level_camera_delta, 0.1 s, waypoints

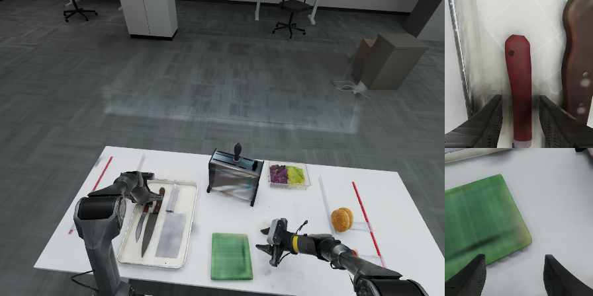R 169 802 273, -69 66 30, 40 0 92, 50. L -298 876 447, 1 100 10, 100 0 -6, 31. Camera 897, 3 75 66, 100 -3 0

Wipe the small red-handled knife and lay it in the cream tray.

R488480497504494508499 L501504497500499500502
